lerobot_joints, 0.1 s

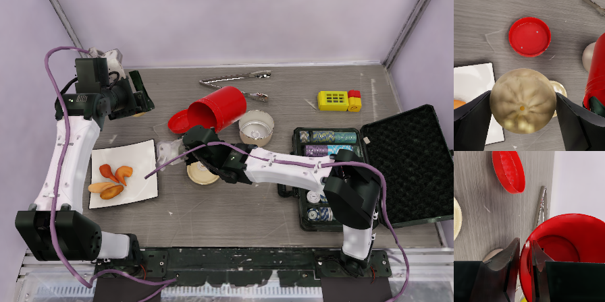R joints 63 108 81 -5 25 -58, 323 111 181, 72 50 -49, 55 1 83, 11. L joints 0 78 81 -46 10 -14, 362 268 262, 72 -17 -67, 4 -96 29, 64. Camera -178 8 943, 50 3 -86, 0 -100 -3
{"right_j1.pos": 62.9, "right_j2.pos": 107.6, "right_j3.pos": 80.7, "right_j4.pos": -5.3, "right_j5.pos": 24.9, "right_j6.pos": -57.8, "right_grip.pos": 12, "left_j1.pos": 0.0, "left_j2.pos": 78.4, "left_j3.pos": 81.3, "left_j4.pos": -45.6, "left_j5.pos": 9.9, "left_j6.pos": -14.0, "left_grip.pos": 74}

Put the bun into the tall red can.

{"right_j1.pos": 62.9, "right_j2.pos": 107.6, "right_j3.pos": 80.7, "right_j4.pos": -5.3, "right_j5.pos": 24.9, "right_j6.pos": -57.8, "right_grip.pos": 0, "left_j1.pos": -7.8, "left_j2.pos": 73.1, "left_j3.pos": 78.3, "left_j4.pos": -40.2, "left_j5.pos": 16.5, "left_j6.pos": -27.7, "left_grip.pos": 67}
